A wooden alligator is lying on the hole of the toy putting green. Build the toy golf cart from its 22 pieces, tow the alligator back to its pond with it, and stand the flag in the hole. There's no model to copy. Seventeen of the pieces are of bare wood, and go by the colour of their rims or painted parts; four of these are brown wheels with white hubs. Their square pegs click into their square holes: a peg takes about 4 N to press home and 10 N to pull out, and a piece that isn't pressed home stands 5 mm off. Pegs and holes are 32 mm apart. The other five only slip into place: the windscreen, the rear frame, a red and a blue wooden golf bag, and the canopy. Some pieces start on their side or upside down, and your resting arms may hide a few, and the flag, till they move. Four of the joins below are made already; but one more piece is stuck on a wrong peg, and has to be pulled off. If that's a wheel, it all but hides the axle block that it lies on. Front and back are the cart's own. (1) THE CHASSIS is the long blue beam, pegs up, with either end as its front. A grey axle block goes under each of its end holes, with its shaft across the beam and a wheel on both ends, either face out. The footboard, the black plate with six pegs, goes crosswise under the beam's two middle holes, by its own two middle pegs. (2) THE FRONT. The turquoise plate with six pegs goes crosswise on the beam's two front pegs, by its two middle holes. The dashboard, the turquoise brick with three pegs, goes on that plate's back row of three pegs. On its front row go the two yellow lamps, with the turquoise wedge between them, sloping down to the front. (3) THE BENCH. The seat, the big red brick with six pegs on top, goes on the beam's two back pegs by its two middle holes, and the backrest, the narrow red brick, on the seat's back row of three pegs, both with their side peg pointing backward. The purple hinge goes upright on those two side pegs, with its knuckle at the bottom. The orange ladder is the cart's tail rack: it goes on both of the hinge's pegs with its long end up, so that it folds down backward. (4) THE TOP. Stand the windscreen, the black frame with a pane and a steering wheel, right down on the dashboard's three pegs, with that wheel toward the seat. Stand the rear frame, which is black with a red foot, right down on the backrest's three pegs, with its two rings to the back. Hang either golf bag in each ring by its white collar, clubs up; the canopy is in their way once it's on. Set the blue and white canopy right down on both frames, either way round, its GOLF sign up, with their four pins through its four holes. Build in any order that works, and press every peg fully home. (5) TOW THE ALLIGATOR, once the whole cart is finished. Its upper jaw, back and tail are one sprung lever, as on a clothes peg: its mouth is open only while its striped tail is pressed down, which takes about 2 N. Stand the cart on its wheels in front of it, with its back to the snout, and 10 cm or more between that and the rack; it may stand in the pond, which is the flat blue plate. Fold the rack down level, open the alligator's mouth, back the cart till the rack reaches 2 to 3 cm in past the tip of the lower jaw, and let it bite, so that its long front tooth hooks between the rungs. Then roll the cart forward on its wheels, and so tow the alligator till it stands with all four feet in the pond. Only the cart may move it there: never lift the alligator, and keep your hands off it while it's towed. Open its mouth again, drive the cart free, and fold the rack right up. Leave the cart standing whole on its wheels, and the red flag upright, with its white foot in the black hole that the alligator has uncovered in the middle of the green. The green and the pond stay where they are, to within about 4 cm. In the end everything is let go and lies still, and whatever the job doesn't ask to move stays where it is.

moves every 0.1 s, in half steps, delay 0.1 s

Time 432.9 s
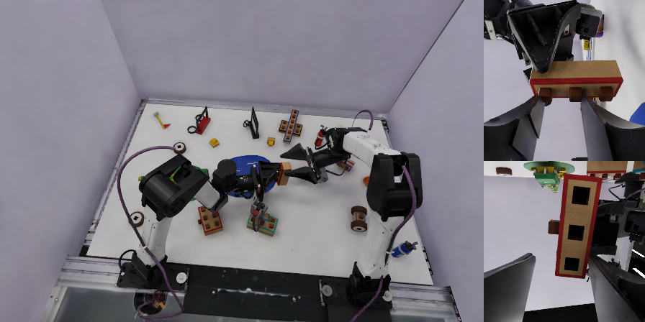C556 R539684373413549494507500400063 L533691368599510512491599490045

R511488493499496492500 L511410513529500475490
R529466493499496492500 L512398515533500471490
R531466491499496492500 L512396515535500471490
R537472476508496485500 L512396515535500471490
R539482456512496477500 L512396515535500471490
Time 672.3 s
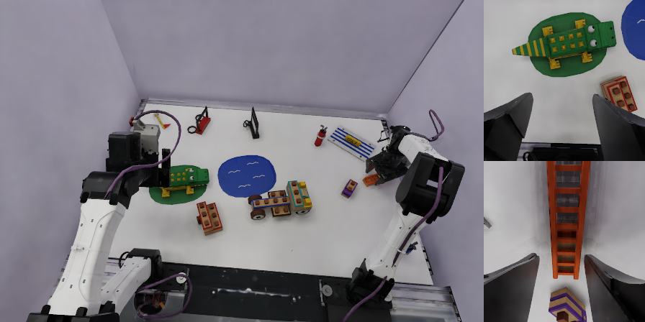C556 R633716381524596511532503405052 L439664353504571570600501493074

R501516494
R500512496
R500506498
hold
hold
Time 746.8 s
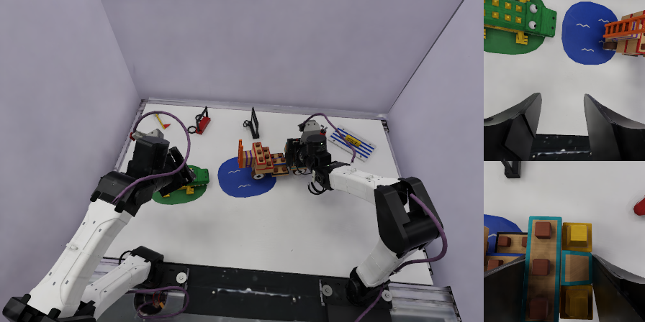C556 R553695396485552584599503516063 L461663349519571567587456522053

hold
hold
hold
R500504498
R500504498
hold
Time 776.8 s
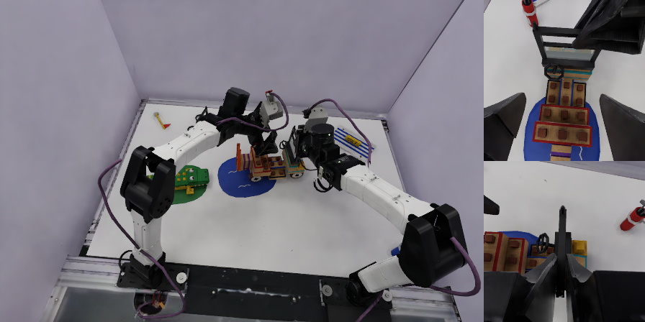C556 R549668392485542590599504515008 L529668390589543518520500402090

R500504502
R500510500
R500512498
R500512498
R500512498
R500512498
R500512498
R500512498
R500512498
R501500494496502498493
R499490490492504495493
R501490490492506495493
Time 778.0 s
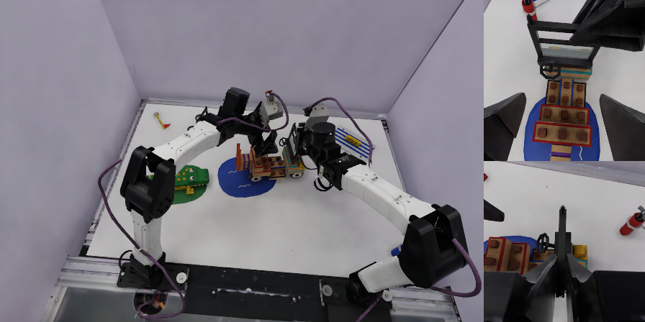C556 R549667392485542590599504515008 L529668390589543518520500402090

R503488494496506496493
R503500494496504498493
R503506492496504498493
R503504494
R503502494
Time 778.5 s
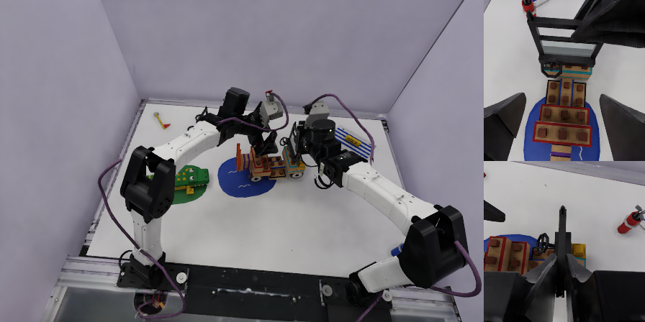C556 R549666392486543589599503514008 L529668390589543518520500402090

R500500496
hold
hold
R502496500
R500496500
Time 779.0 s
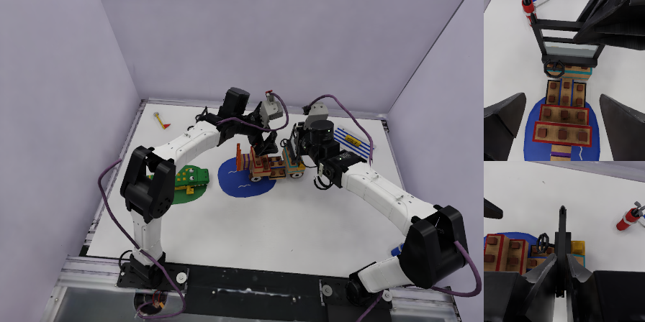C556 R549666391487544589599502513008 L529668390589543518520500402090

R500496500
R500496500
R500496500
R500496500
R498502500
R498508500
R498514502
R496520502
R496518502
R498522500
R500524498
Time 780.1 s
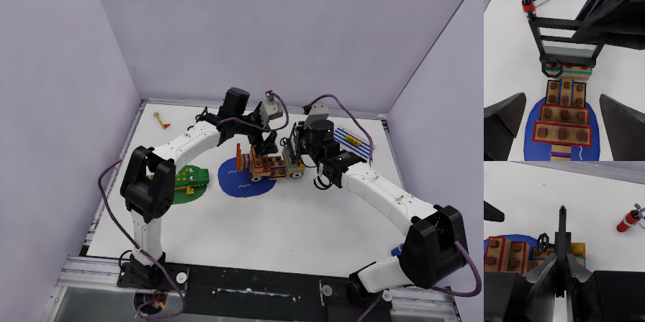C556 R549665391487542590599503513008 L529668390589543518520500402090

R500526498
R500526498
R500526498
R500524498
R500516500
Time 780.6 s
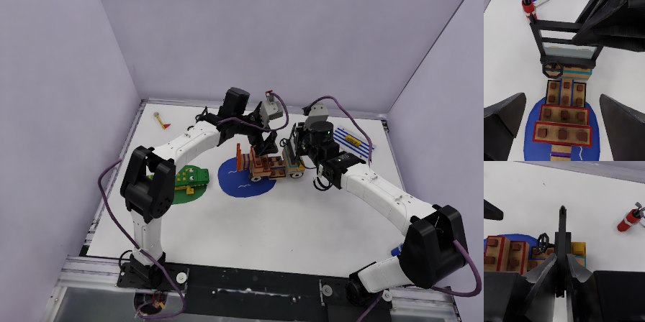C556 R549667391487543589599503513008 L529668390589543518520500402090

R498508502
R498506502
R500506500
R500506500
R502506500
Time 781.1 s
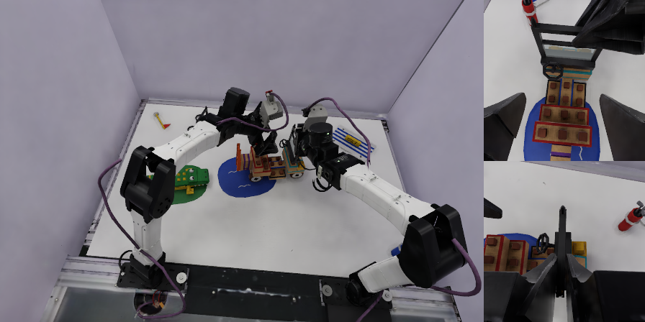C556 R549668391487543590599503513008 L529668390589543518520500402090

R502504500
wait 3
R500504500
R500508500498500498493
R500512500
R500514502496500498493
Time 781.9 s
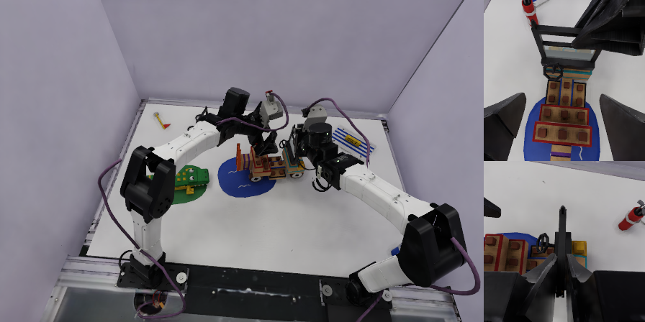C556 R549669391487543589599502513008 L529668390589543518520500402090

R500514502
R500510502
R500504500
R500504500
R500504500
R500504500
R500504500
R500504500
R500504500
R500504500
R500504500
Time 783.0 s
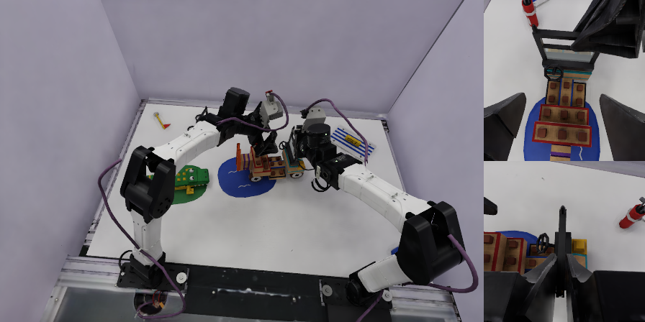C556 R549670391488544589599502513008 L529668390589543518520500402090

R500504500
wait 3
R502508498
R502510496
R500514496
R501516494
R501520492494500497493
R503526490492500497493
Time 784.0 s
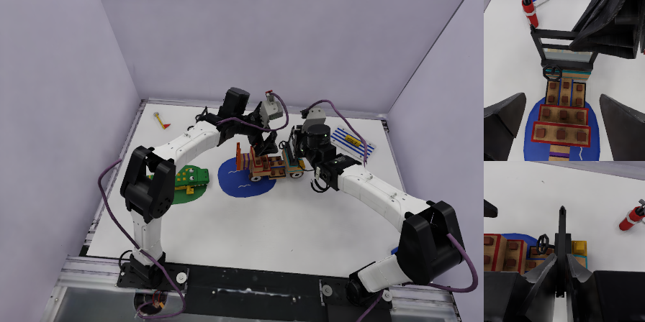C556 R549670392488542590599502512008 L529668390589543518520500402090

R503526490490498497493
R503526490490498497493
R503526490490498497493
R503526490490498497493
R501526490490498497493
R501526490490498497493
R503526490490498497493
R503524490490498497493
R501524490490498497493
R503524490490498497493
R503524490490500497493
R503524490492500497493
R503522490492500497493
R503522490492500497493
R503522490492500497493
R503522490492500497493
R503522490492500497493
R503522490492500497493
R503522490492500497493
R503516492492500497493
R501508494494500497493
R501512494494500497493
R501514494494500497493
R501520492492500497493
R501526490490500495493
R503526490490500495493
R501526490490500495493
R501526490490500497493
R501526490490500497493
R501526490490500497493
R501526490490500495493
R501526490490500495493
R501526490490500495493
R501526490490500497493
R501526490490500497493
R501526490490498497493
R501526490490500497493
R501526490490500495493
R503514490492500497493
R503502492492500497493
R501492492492500497493
R501478494
R500476496
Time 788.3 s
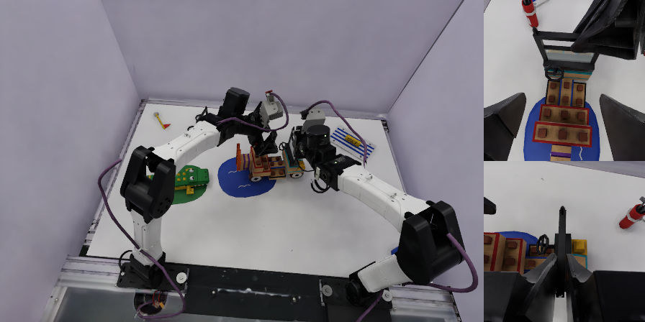C556 R549673391488546588599501513008 L529668390589543518520500402090

R500464500
R500464502
R498464502506500503493
R500464502506500503493
R498464502506500503493
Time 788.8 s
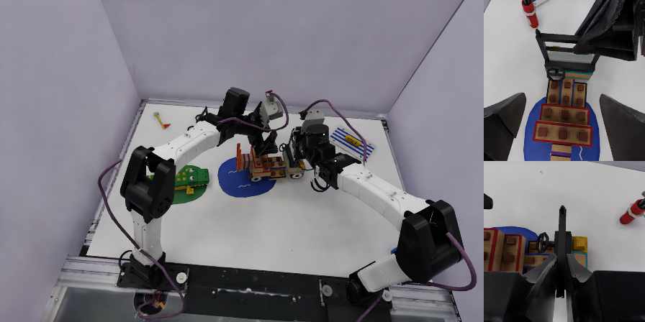C556 R549673391488547587599501513008 L529668390589543518520500402090

R498464502506500503493
R498466502508500503493
R498466504510500503493
R497466506510500503493
R497468506510500503493
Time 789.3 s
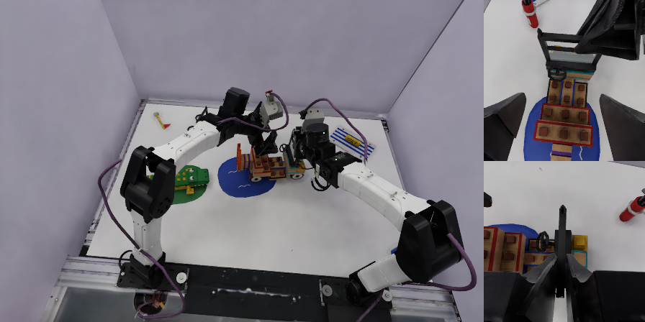C556 R549672390489549586599501512008 L529668390589543518520500402090

R497468506510500503493
R497468506510500503493
R497470508512500503493
R495472510512500503493
R495476512510500503493
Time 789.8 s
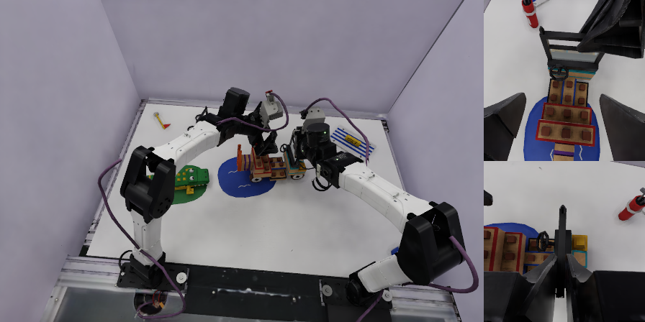C556 R549671389489549587599501512008 L529668390589543518520500402090

R495480512510500503493
R495486510508500503493
R495492508
R497498506
R500502504
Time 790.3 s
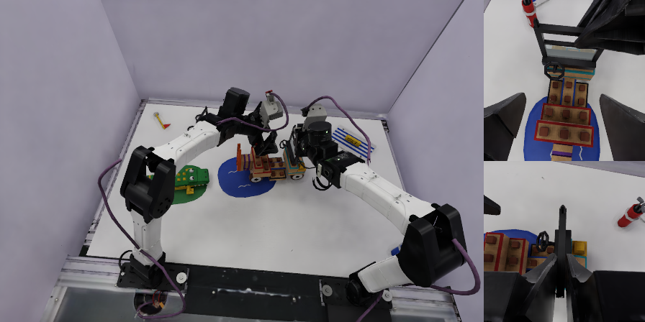C556 R548668391488545589599502513008 L529668390589543518520500402090

R502506502
R502508500
R502508500
R502510498
R502510498
R502510498
R502510498
R503510492492504499493
R505512486490506499493
R505512488490506499493
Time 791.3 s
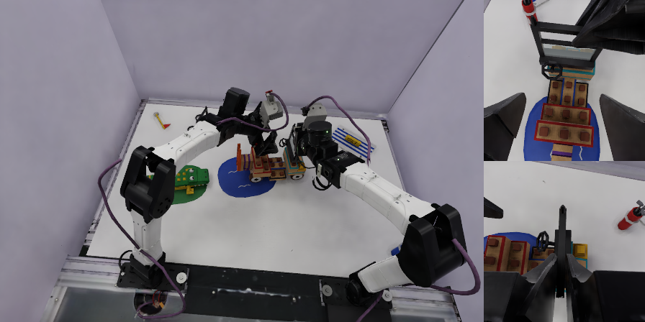C556 R549668391488545589599502512008 L529668390589543518520500402090

R503508490492504499493
R503504492494504501493
R503502494494504501493
R500500496496504504493
R500500496496502504493
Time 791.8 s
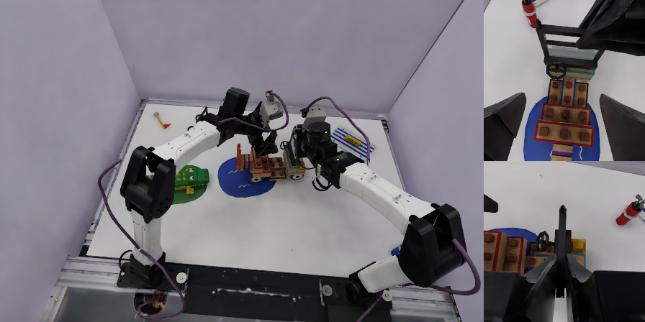C556 R549669390490547588599501511008 L529668390589543518520500402090

hold
hold
hold
hold
hold
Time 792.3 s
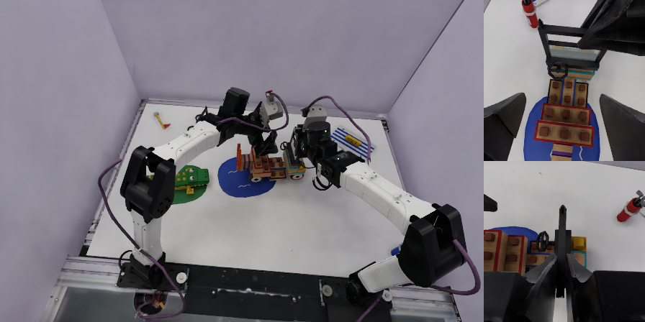C556 R549669389490548587599502510008 L529668390589543518520500402090

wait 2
R500502502
R500504502498500500493
R500508502
R498512504
R500516504496500498493
R500518504
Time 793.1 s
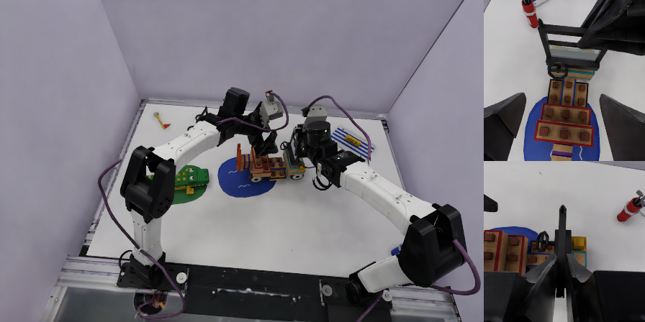C556 R549669389490548587599502510008 L529668390589543518520500402090

R500518504
R500518504
R500518502
R500516502
R500514502
R500510502
R500504500
R500504500
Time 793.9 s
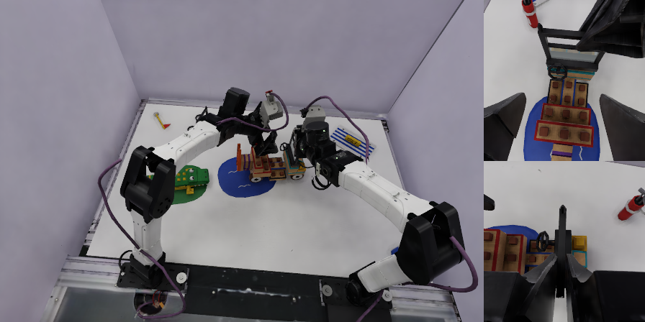C556 R549671390490549586599502510008 L529668390589543518520500402090

R500504500
R500504500
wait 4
R500504498504500500493
R500506496506500503493
R502510496506500503493
R501512494
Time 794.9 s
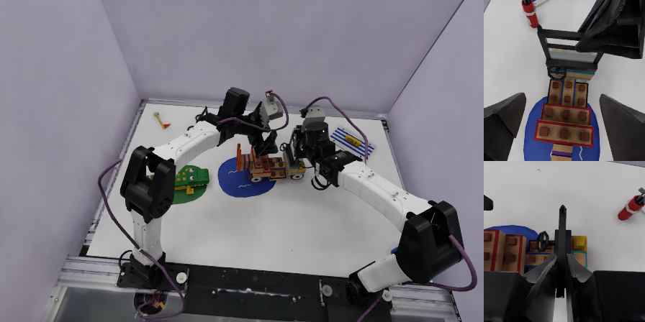C556 R549672390490549586599502510008 L529668390589543518520500402090

R500508496
R501508494502500500493
R501508494
R503508494
R501508494
R501508494
R503508494
R503508494
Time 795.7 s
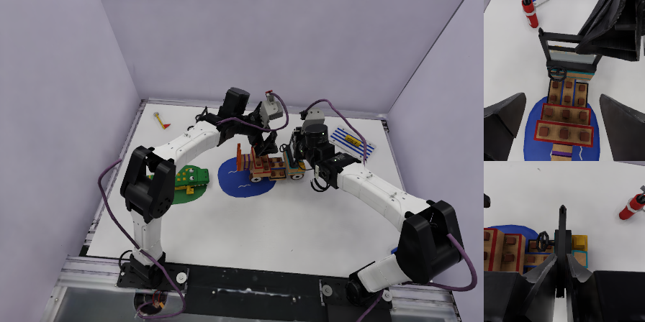C556 R549673390490549587599502510008 L529668390589543518520500402090

R503508492
R501506492
R501506494
R500506496
R500506496
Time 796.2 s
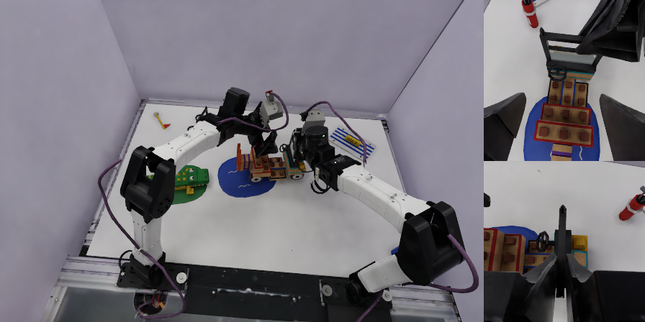C556 R549673389490547588599502510008 L529668390589543518520500402090

R500506496
R500506496
R500506496
R500506496
R500506496
R500506496
R500504496
R500504496
R500504498498500500523 L483480512502494500460
R500502498500500500523 L463460526502486498460
R500500500500500500520 L450444535502480498469
R499492506 L431436549505472494500
R499486508 L420430556509468493500
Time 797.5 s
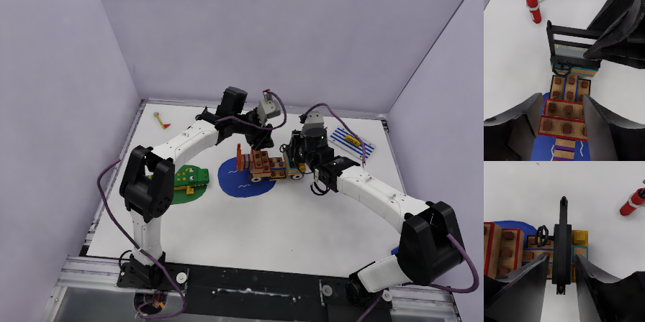C556 R549675388491549586599501510030 L524668393587544522525499403048

R499484510506500503500 L414430557511464491500
R499484510 L438442538509474493500
R500470502 L440462538509474493500
R500458496 L437476542507472493500
R503444490 L424480552507466493500
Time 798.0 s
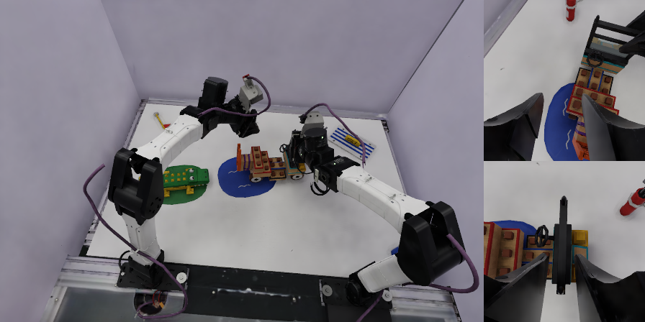C556 R549675388491550586599501510030 L512663401583542537540500409048

R501444492506500503500 L437472546509472493500
R501422488506500503500 L437466548513472491500
R502408482506500503500 L437468546515472490500
R505396472 L424476552515468490500
R504414476506502503500 L437472544513472491500
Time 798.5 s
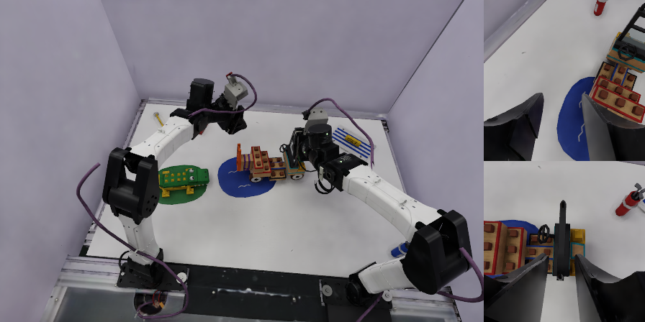C556 R550665385490549587599501511030 L500666410576541550555500417048

R520432464500504502500 L437474548513472491500
R537452452492508501500 L439478548515472492500
R550454441488510501500 L430488553515468492500
R541454456492510503500 L439488544513474493500
R547462451492510503500 L439492548513472493500
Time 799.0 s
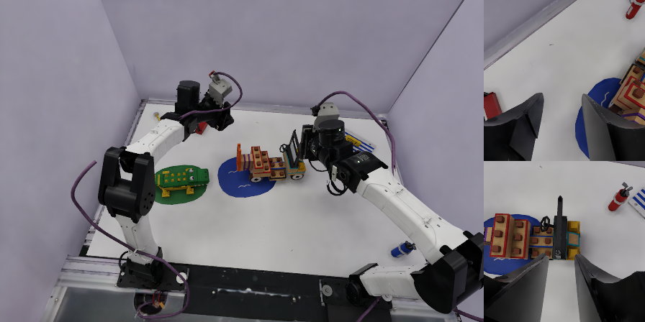C556 R554655376490551585599501510030 L488669418568538563568501427048

R554480443488512503500 L438500550513472493500
R566492430484512502500 L430518555511468493500
R548492447488510503500 L441518546509474493500
R546502442486508503500 L440528550507474493500
R547518439482508502500 L440534550507474493500
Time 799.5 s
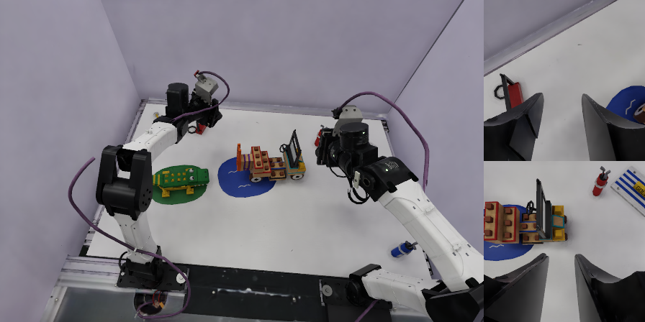C556 R563651367496555584600502504030 L478672424559534573577502437048

R558526428477510504500 L432538555509470493500
R546522442483508504500 L443530544507476495500
R544528440481508504500 L443532544507476495500
R542538440480506502500 L443532544509476495500
R547546435478508502500 L439538548511474495500
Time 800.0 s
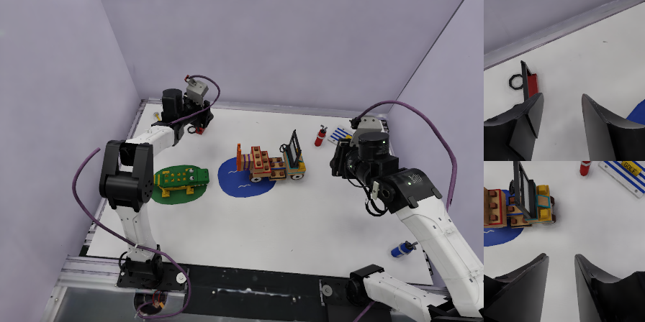C556 R572653356499561579600503499030 L469679431550532580585501447048

R540536444482506502500 L446536539509476495500
R531534453486504503500 L454536531509480495500
R522536462488502503500 L465526527509484495500
R521540468486502501500 L469520525511486495500
R517534472488500501500 L469520523508486497500
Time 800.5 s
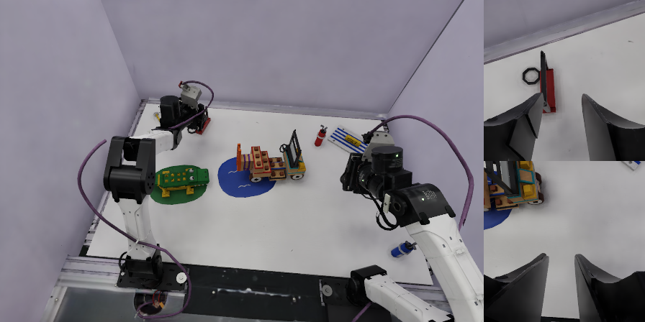C556 R579659347502567575600504494030 L462688436543530585589501455048

R514526477490500499500 L472518519506486497500
R512524481492498499500 L474514517506488497500
R512522483492498499500 L476512516506490497500
R512520485492498499500 L476512514506490497500
R512520485492500499500 L477514512504490496500
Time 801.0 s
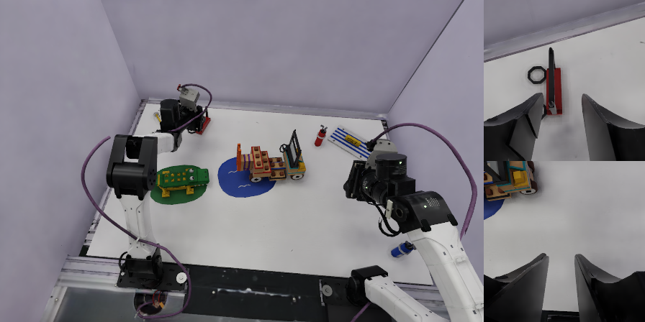C556 R582662344503569573600504492030 L460692438540529587591501458048

R510520485494498499500 L477514512504490496500
R507518487494498499500 L479510510504492498500
R505514490 L481506508504492498500
R502508496 L483502506504492498500
R502508498 L485500507504494498500
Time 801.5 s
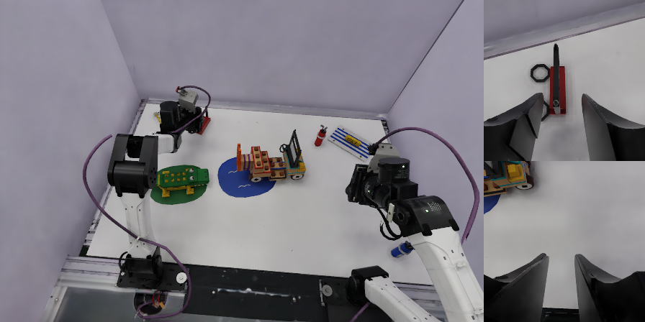C556 R583663342503569572600504492030 L459694439539529588591501459048

R502508498 L485500507504494498500
R502508498 L487500505504494498500
R500508498 L487500505502494498500
R500506500 L492502503
R500504500 L496500504
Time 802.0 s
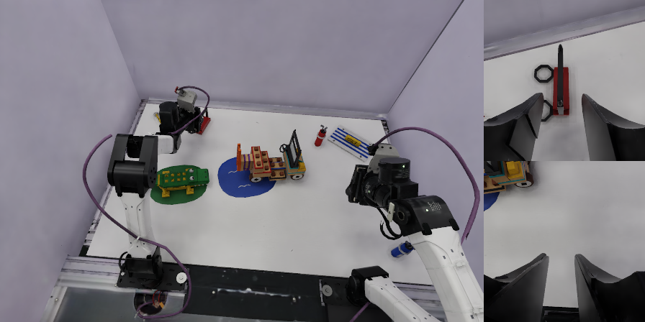C556 R583664342502570571600504493030 L457694439537527589592501462048

hold
hold
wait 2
L505522511
L510544521
L513564531
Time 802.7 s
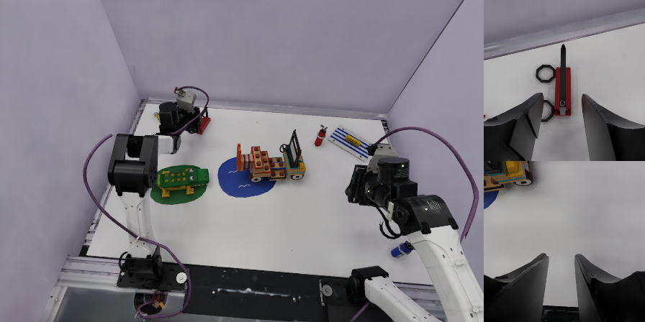C556 R583664342502571571600504493030 L457697440536528589593500463048

L516562538
L517522534508500501500
L518502536512500501500
L518490536514500499500
L520494538514502499500
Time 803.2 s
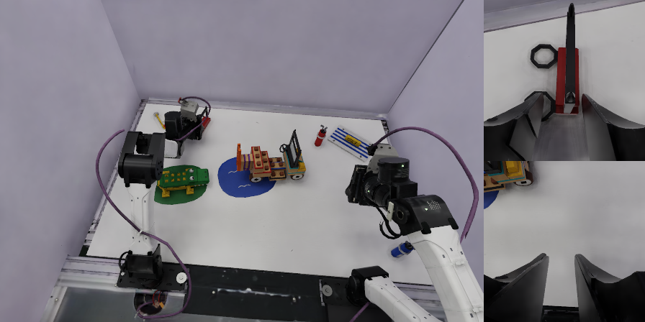C556 R583664342502571571600504493030 L456711444534531589593500464048

L521500526510502499500
L522502520506504501500
L522496520508504501500
L524490523508504501500
L524494521508504501500
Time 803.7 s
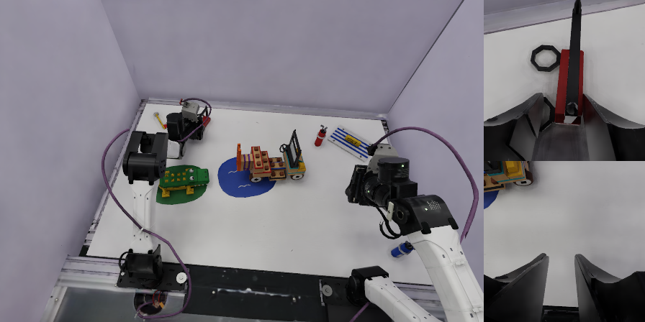C556 R583664342502571571600504493030 L457715447534529590594500465048

L524500517506504501500
L524506517
L523510512
L521510508
L520508504
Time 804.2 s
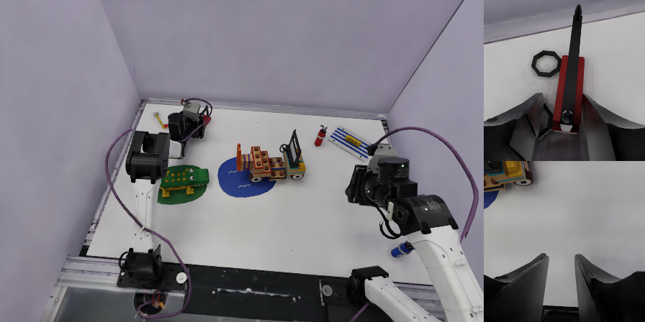C556 R583664342502571571600504493030 L457715449534525591593501464048

L518508502
L518508502
L518508502
L518508502
L516508500
L512506497
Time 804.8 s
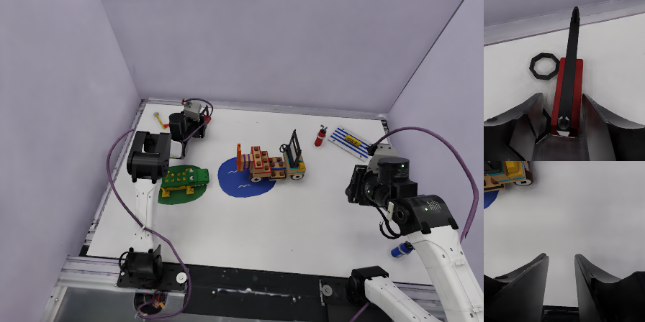C556 R583664342502571571600504493030 L459715450534525591593502464048

L506506497
L502504498
L500504498
L500504498
L498504496
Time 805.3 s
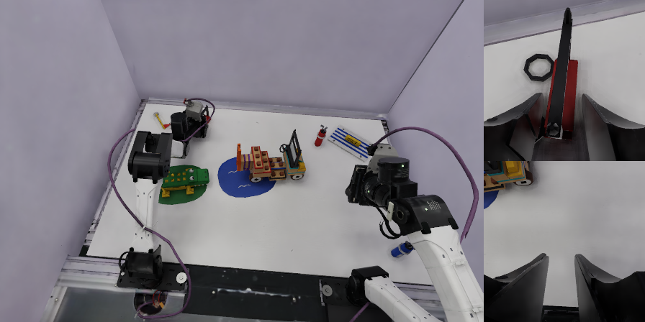C556 R583664342502571571600504493030 L460715450535526590593501463048

L498504496
L498504498
L500504498
L500504496
L500504498
L500504498
R484494514504486502540 L500504498498500500460
R469488529508470505540 L500504498498500500460
R453484543510456505540 L500502498498500500464
R442478554513446507523 L498500498498500500472
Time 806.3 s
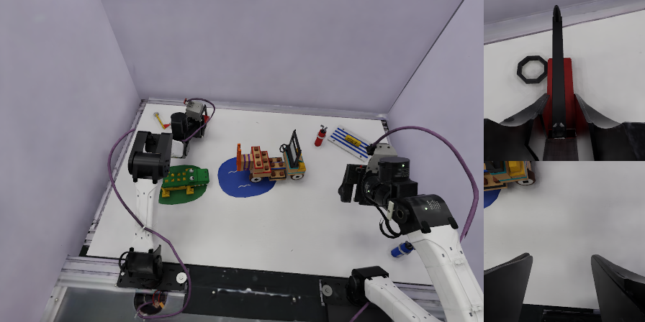C556 R581664343497571570600505500073 L460716450535526590593502463029

R435470560517442508518 L500474498498500500472
R433460561521440510507 L500450498498498500472
R433450563525438511500 L502424496
R431444565527436511500 L506398497
R429440565529436511500 L516376500504498498490
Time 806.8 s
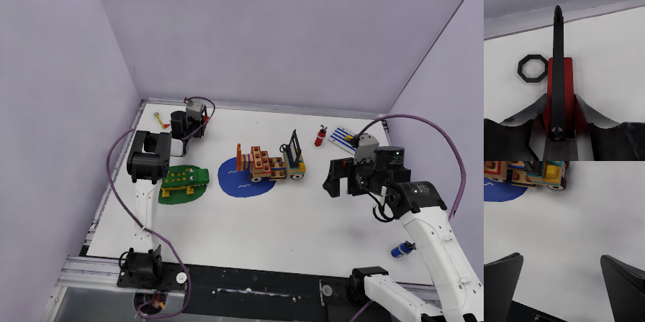C556 R572665352473569567595510529090 L460715448535533588593500463029

R429440563529436511500 L524354504510496497490
R445446547525450509500 L521360512519496496490
R445448545525450511500 L522344518523494494490
R459454530521462508500 L514360524527494495490
R452452539523456510500 L516348524527492495490
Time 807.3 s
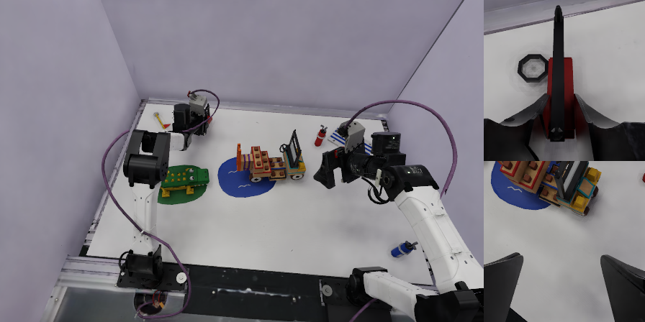C556 R564662360452563561584511553090 L464709444534542584593498464028

R463456530519466508500 L513352530529494493490
R469458525517474506500 L511356531531496493490
R463456528519468508500 L519338530533494493490
R467458523517472508500 L515348530533494493490
R471462523515476508500 L513356530533496493490
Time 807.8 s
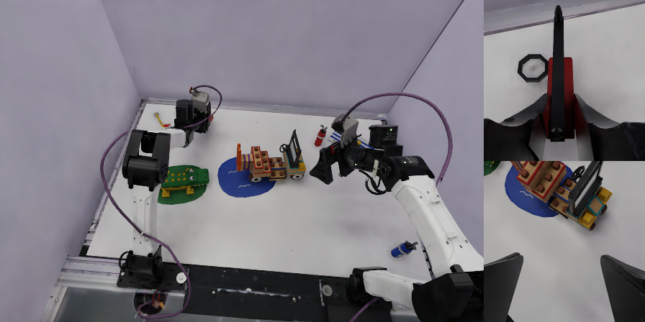C556 R560660363443559557576511565090 L466705443531544584594497466028

R463462526517468508500 L523338529533496491490
R467462523517472508500 L515348530533494491490
R472462521515476508500 L511354529533494493490
R463462524517468508500 L522338524533494491490
R468462521515472508500 L517348526533494491490
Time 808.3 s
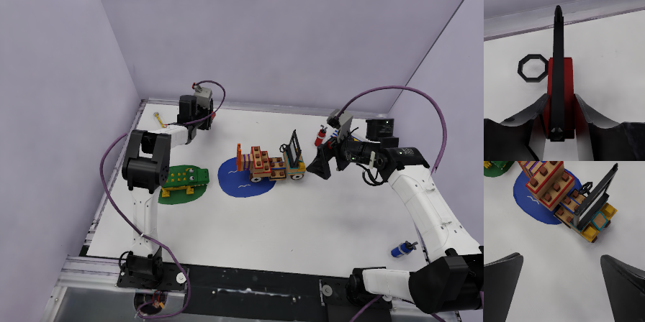C556 R557659366437557552569511572090 L468700443531545584594498467028

R470464519513476507500 L513354526533494491490
R464468520513468507500 L524340523533494491490
R468466515513470507500 L516350524533494491490
R472468513511474507500 L513354526533494491490
R465472512511466509500 L524340521533494491490
